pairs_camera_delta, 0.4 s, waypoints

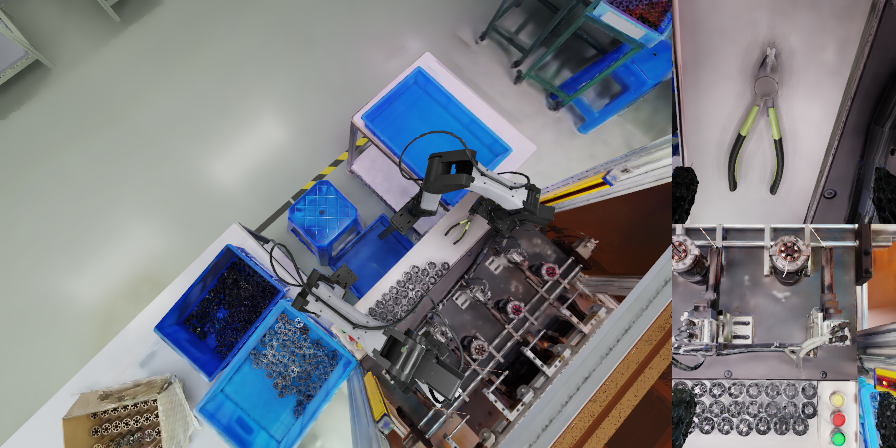R 211 357 712, 33 51 79, -74 67 -12, 94. L 518 -15 988, 5 18 98, 79 60 -15, 93. Camera 1075, 0 -17 -98

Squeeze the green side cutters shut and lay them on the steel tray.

R: position x=+0 y=+0 z=+0 | L: position x=-17 y=-6 z=-13 rotation rx=+0.5 ry=-3.3 rz=+0.9 grip=+1
